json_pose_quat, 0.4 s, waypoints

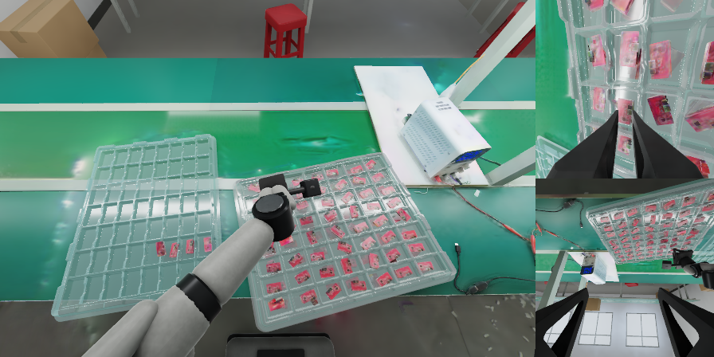R 280 -248 354, 58 -2 -81, 1 100 -2, 89. L 590 30 46, 37 -12 -92, -91 -22 -34, 16. Camera 333 64 615, 49 -1 -87, 0 -100 1
{"right": {"position": [0.280, -0.248, 0.354], "rotation": [0.305, 0.000, 0.952, -0.013], "gripper": 0.089}, "left": {"position": [0.590, 0.030, 0.046], "rotation": [0.074, -0.757, 0.622, -0.187], "gripper": 0.016}}

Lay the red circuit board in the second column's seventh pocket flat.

{"left": {"position": [0.583, 0.027, 0.064], "rotation": [0.019, -0.763, 0.627, -0.156], "gripper": 0.019}}
